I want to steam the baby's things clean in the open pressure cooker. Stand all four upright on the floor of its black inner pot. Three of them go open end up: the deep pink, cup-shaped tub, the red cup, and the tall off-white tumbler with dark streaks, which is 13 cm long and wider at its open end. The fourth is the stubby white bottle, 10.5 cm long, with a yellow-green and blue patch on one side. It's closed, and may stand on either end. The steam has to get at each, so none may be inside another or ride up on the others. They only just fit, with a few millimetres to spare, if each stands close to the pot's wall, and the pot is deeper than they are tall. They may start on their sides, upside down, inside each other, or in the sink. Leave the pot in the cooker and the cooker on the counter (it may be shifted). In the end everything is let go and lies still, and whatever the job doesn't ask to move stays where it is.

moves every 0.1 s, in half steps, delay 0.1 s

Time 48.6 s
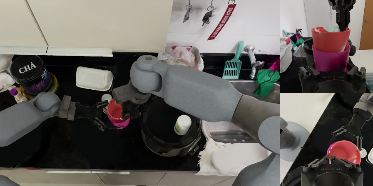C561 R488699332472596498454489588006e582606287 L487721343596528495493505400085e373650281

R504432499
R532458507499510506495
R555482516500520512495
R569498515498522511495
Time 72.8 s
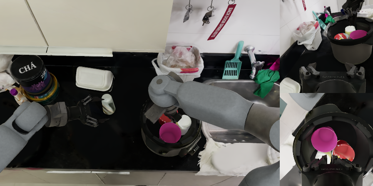C561 R539719339521597510432507573014e589608286 L471713350575555537528525407082e361677248

R552492498 L471534533492500501500
R565490500e524484458 L471544535488502500500
R575490500e524482450 L462552542486502502500
R555492499 L469536533492500501500
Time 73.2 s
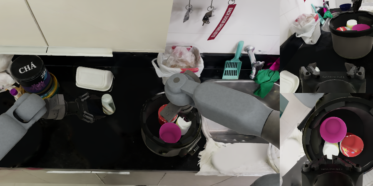C561 R552716339521597510432507573014e597607278 L466723357575559530525517405082e362668256

R553492500 L469536535492500501500
R564490498 L469544537488504500500
R575490498e523492454 L461550545488502502500
R552494498e503484465 L465538534492498503500
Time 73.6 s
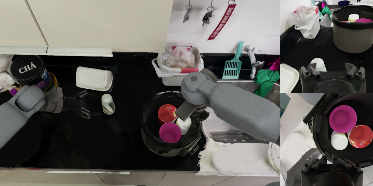C561 R565714340521597510432507573014e603606271 L461730363576561523522509403082e365661266

R553492500 L469536533490500502500
R564490498 L469542537488504500500
R575488498 L459552547488502504500
R551492500e505492471 L465538534492500503500
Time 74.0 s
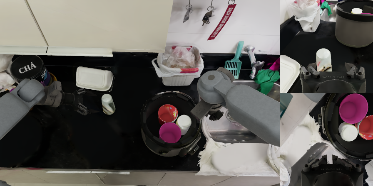C561 R577712339521597510432507573014e606606264 L456739369576563516519502402082e369656276

R551492502e498488472 L481516519
R567488502 L491502507
R573486503 L497498505
R553490502 L498498502
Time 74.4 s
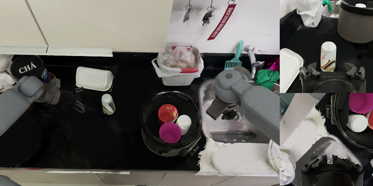C561 R588711339521597510432507573014e609605258 L453742372575564514519499402082e372655281

R545492501e495492481 L499498504
R542494499e489486481 L498498502
R540492500
R533494503
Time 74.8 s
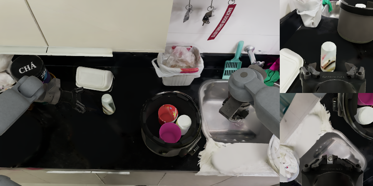C561 R596709339521597510432507573014e610605254 L453742372575564514519499402082e372655281

R527496502
R522496501e491490493
R520496501e485486494
R520496501
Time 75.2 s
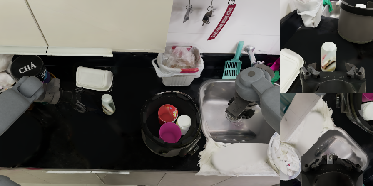C561 R601709339521597510432507573014e611605252 L453742372575564514519500402082e372655281

R518496499
R516496501
R514498502
R508500501e490492500
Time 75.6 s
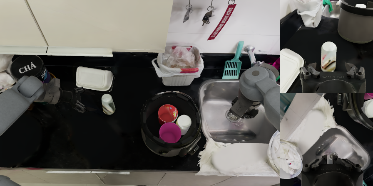C561 R604708340521597510432507573014e610604251 L453742372575564514519500402082e372655281

R504500499e488490500
R504498499
hold
hold
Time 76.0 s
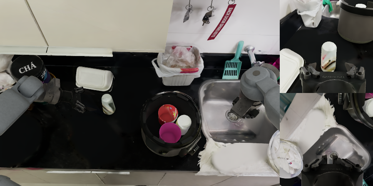C561 R605708339521597510432507573014e609604251 L453742372575564514519500402082e372655282

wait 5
L522514509
L541526516
L538524508
L527520506
L525522506
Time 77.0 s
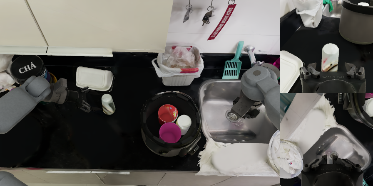C561 R605708339521597510432507573014e609603251 L459746374575564515519500402082e374655286

L527520502
L516512499
L514510500
L516512499
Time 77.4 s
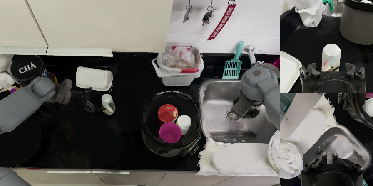C561 R605708339521597510432507573014e609603251 L462749375575564515519500402082e376655289

L516512499
L514510500
L514510500
L514510500
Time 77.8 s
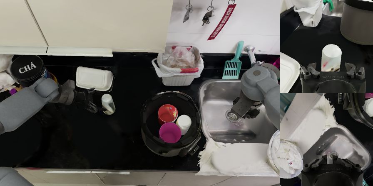C561 R605708339521597510432507573014e609603251 L465751376575564515519500402082e377656291

L510508500
L506504499500500500460
L502502500500500500460
L504502497500500500465
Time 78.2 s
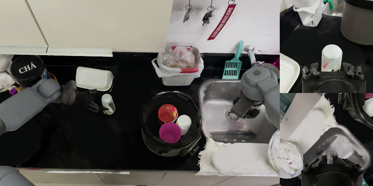C561 R605708339521597510432507573014e609603251 L466752376575564515519500402064e378656292

L504502497500500500481
L503502495498500500481
L502502498498500500481
hold
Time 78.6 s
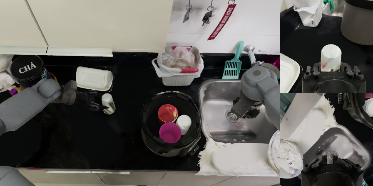C561 R605708339521597510432507573014e609603251 L466752376575564515520500402056e378656292

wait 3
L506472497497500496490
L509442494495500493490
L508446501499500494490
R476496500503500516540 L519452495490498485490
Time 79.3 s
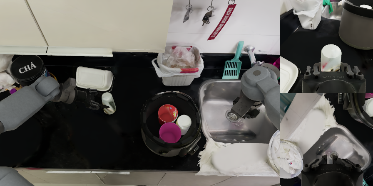C561 R605708339521597510432507573014e609604250 L467746375577563513520497402056e378655291

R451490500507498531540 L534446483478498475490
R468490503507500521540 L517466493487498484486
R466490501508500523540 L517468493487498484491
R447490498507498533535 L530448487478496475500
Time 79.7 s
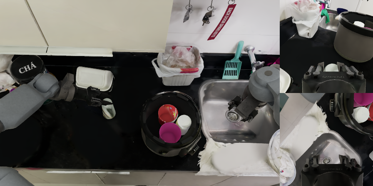C561 R598706340506599514432494573061e614607246 L473737372584553507519483403038e378656291

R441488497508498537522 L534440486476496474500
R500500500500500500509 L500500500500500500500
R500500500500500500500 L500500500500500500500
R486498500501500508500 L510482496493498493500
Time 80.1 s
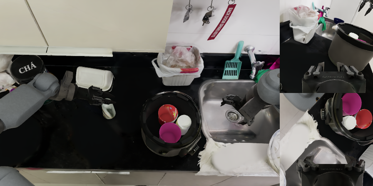C561 R592705340492598517433482572089e618610243 L477731370589545504518472406037e378657292

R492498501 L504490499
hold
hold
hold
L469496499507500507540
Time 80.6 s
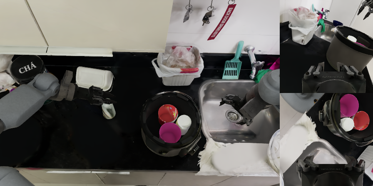C561 R591704340489598517434480572090e619611242 L478730369590543503518469407037e378657292

L441494497514502512540
L453490499511500508535
L455494497512500510516
L442498493514502514505
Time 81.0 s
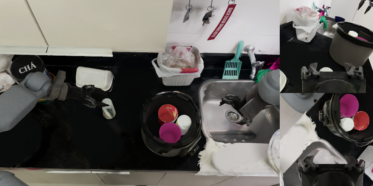C561 R591705340489598517434480572090e619611242 L468729369587549506519478404079e374656286

L457496497509502509500
L469512495510502511500
L465528493514502514500
L466528491512500512500
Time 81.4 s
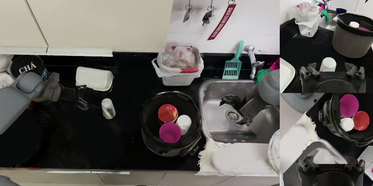C561 R591705340489598517434480572090e619611242 L460731368582556509519486403082e371656281

L485514492505500505500
L495510495505502503500
L493518497507502505500
L491520495507500505500
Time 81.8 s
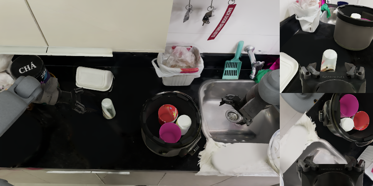C561 R591705340489598517434480572090e619611242 L455736367578561512520494402082e369657277

L493516495505500503500
L497512496505502503500
L496512499
L495512497503500504500
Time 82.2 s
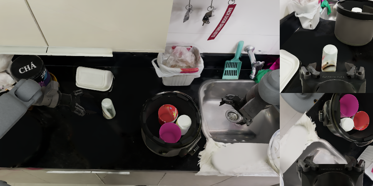C561 R591705340489598517434480572090e619611242 L454739367577563514520498402082e369658276

L493514497503500504500
L497508496
hold
hold
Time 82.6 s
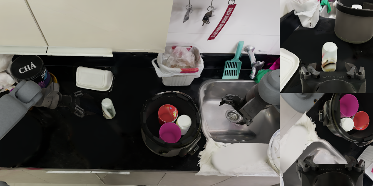C561 R591705340489598517434480572090e619611242 L453741366576564515519500402082e368658275

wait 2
L523520506502500502500
L543534513
L543526503502502500500
L533520505
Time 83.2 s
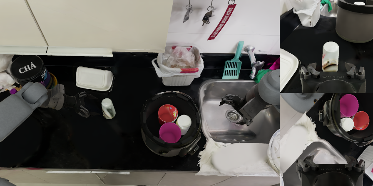C561 R591705340489598517434480572090e619611242 L457745368575564516520501402082e370658278

L531520505
L531518503
L519510503
L515508504
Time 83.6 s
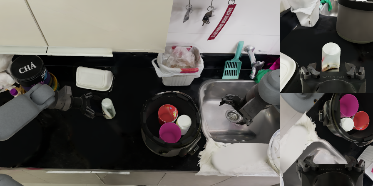C561 R591705340489598517434480572090e619611242 L462750369575564516520502402082e372658283

L515508504
L513508504
L513508504
L513506506
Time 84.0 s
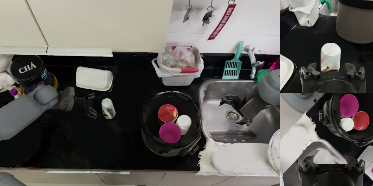C561 R591705340489598517434480572090e619611242 L465752369575564516519502402082e374658285

L511506506
L511506506
L507504503500500500460
L503498504500500500460
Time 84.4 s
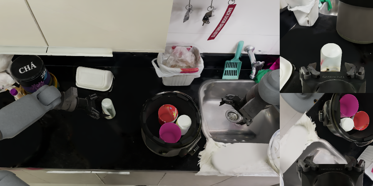C561 R591705340489598517434480572090e619611242 L468754370575564516519502402077e375658287

L501496504500500500465
L500496502500500500480
L500496502500500500480
L500496502502500500480
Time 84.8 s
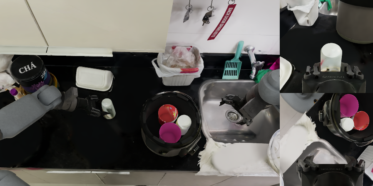C561 R591705340489598517434480572090e619611242 L468754370575564516519502402057e375658288

L501496504
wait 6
L500490500
L500480500
L500486498
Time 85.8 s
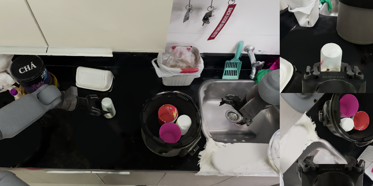C561 R591705340489598517434480572090e619611242 L468752371575564516519503402057e375658287

hold
L499504496
L499504496
L499502496
hold
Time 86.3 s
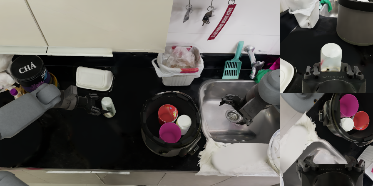C561 R591704340489598517434480572090e619611242 L468751370575564516519503402057e374657287

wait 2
L506472497493500493490
L513442492488498488490
L507452505496498490490
L516458497490498485490
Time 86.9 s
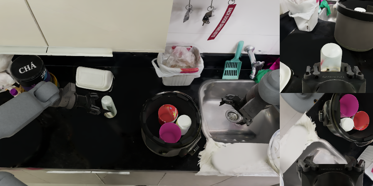C561 R591704340489598517434480572090e619611242 L469745369578561513520496402057e374657286

L526450488478496475490
L529442491477496471490
Re510510500 L527446492478498473490
R476494500504498514500e529530489 L529446489478498473490
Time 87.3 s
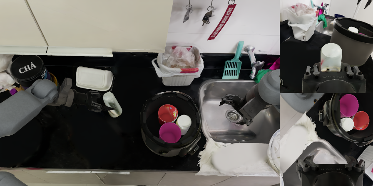C561 R591704340489598517434480572090e619611242 L475735366587549508519481404057e374658286

R449490498507498529500 L529444489477496471490
R439488498508498537500 L528446487475496472490
R441488497510498537500 L528446487475496472490
R444490495510498537500 L528446487478496473490
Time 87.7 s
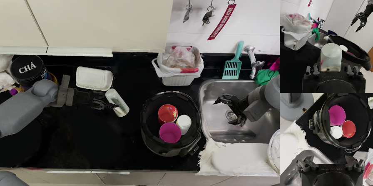C561 R582703340473594521438466571090e626618239 L481723363595530502515460410057e374660287

R442490493508498537500e549578478 L530446485478498473490
R442490495508498537500e548584484 L535444480477498471490
R439486496508498537500 L537444480475498472490
R444486495507498533500 L543448475476498474490
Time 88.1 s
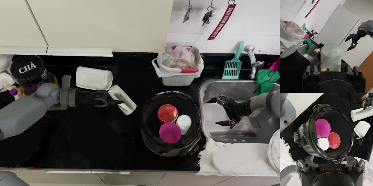C561 R569700340446579528451444567090e636634234 L489709360600508501506441420057e374662287

R450492494507498531500 L548450472480500475490
R463494496506498523500e523568494 L539464476485500482490
R463496494506498523500e522570497 L543470475485500482490
R455490495506498527500 L551464474480498477490
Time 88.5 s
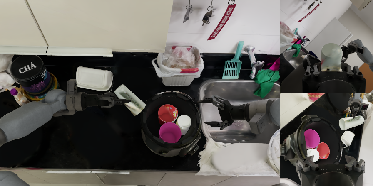C561 R561698339432567530462433564090e641646232 L496700355600493502497431428057e374664288

R463494494503498522500 L544474473483500482490
R459494494506498525500e512568498 L535480478483500482490
R449490496507498533500e514586498 L530480487478496475490
R442492493508496537500 L526490486475496472490
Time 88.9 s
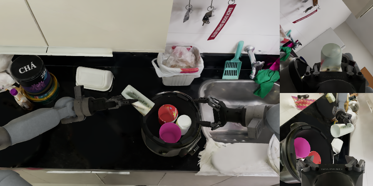C561 R551695339419549533478422559090e644660231 L505693352597477507486422439057e375666290

R442488493510496537500 L519494489475498472490
R446492492507498533500 L513496494476498475490
R454500491504498526500 L512496496480496479490
R464502491501498520500 L510496496485498482490e518500525
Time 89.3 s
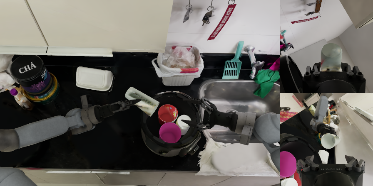C561 R540691339409524535498415553090e645669231 L508691351591461515472417453057e378671294

R481506493500498510500 L507500495493500491490e518488522
R483506495501498508500 L506500497493500495490
R481498497502498510500 L504496501493498491490
R481502495501498508500e500496512 L506498497493498491490
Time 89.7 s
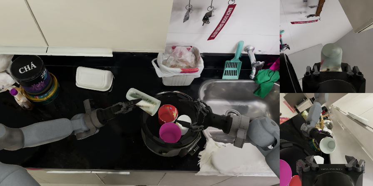C561 R535691338407514535507415552090e645665233 L509691350587455519465416459057e380671297

R483502497501498508500e502504510 L506500497493498493490
R483498497502498510500 L504498497493500493490
R485500496501498508500 L506496497493500493490
R483500495501498508500 L504496499493498493490
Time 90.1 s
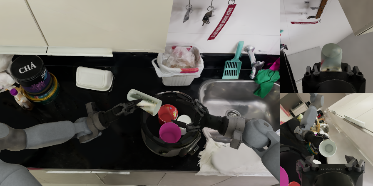C561 R532690338406507534512415551090e645663235 L510691350584452523462416463057e381673299

R489502496 L504498499497500494490
R495504497 Le507498509
Re501510496
Re501512496
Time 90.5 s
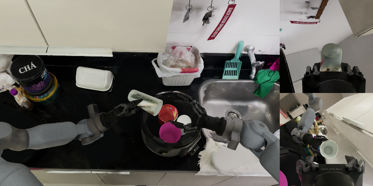C561 R530690338406504533514415550090e644662237 L510690350583449523459416465057e382674300

hold
hold
hold
hold
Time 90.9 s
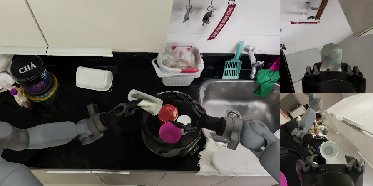C561 R530690338406504533514415550090e645663237 L510690350583449524459416464057e382674300

hold
hold
hold
hold
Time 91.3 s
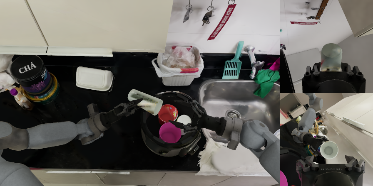C561 R530690338406504533514415550090e644662238 L510690350583449524459416464057e382674300

R470498505
R445496511500502498500
R447502498
R455504497
R460504506
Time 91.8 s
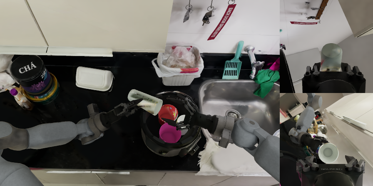C561 R523689340406504535515415550090e643655245 L510690350583449524459416464057e382674300

R460504502e492488538
R476504500e497504521
R480502499
R480502501
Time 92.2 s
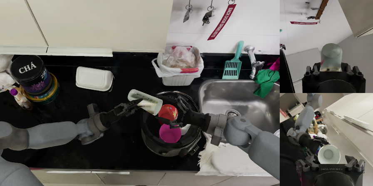C561 R517690342406505535514415550090e641652251 L510690350583449524459416464057e382674300

R480500501
R482500501
R482502501
R482502501e498508514
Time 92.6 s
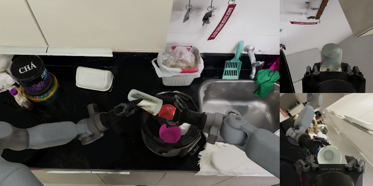C561 R514690343406505535514415550090e640650255 L510690350583449524459416464057e382674300

R484502501e500510512
R490498500500498500460
R496500499500498500460
R498500498500500500464
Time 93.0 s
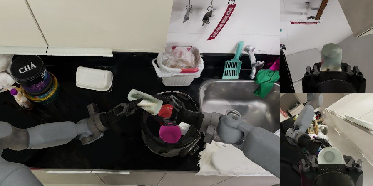C561 R512690343406505534514415550072e640651257 L510690350583449524459416464057e382674300

R500500498500500500480
R500500498500500500480
R500500498500500500480
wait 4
L500500500500500500524
